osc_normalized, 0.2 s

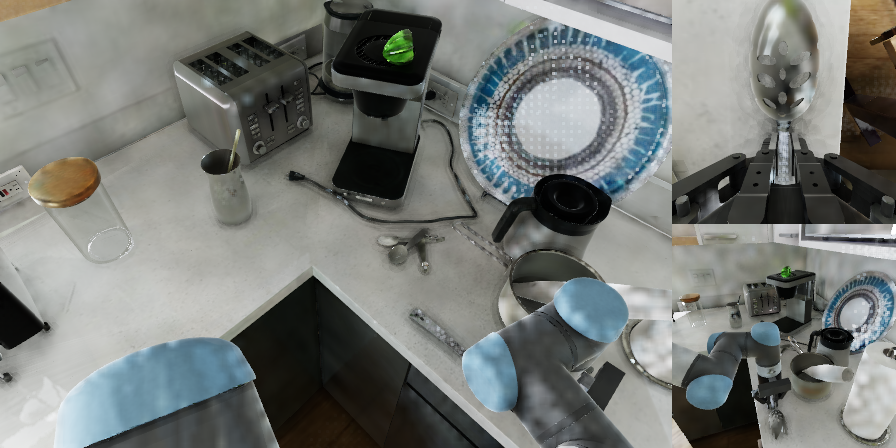R 526 -44 28, 0 -6 -100, -100 0 0, 10. Camera 141 6 760, 45 46 -77, 71 -70 0

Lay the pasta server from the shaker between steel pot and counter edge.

[0.000, 0.001, 0.002, 0.000, 0.000, 0.000, 1.00]
